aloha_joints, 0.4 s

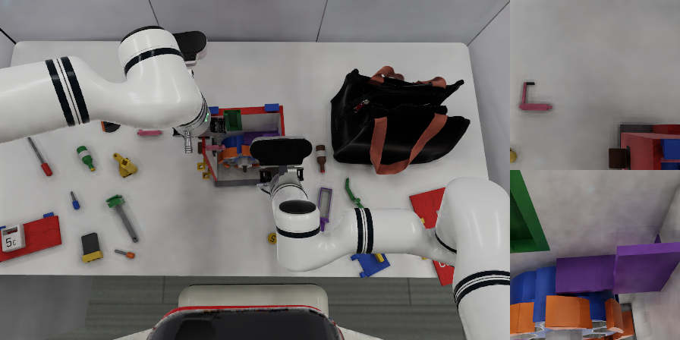R joints 52 109 -150 -95 -161 -83 -88, 357 -63 82, 50 2 -87, 4 -100 0, 6. L joints -92 -76 156 79 83 68 -252, 386 83 222, 18 0 -98, 4 -100 1, 6. Camera 147 -11 866, 25 0 -97, -1 -100 0
[-1.602, -1.325, 2.729, 1.373, 1.442, 1.191, -4.403, 0.10, 0.904, 1.903, -2.615, -1.665, -2.810, -1.456, -1.544, 0.10]

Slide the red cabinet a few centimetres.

[-1.574, -1.332, 2.685, 1.364, 1.467, 1.231, -4.389, 0.35, 0.936, 1.898, -2.642, -1.661, -2.790, -1.445, -1.502, 0.35]
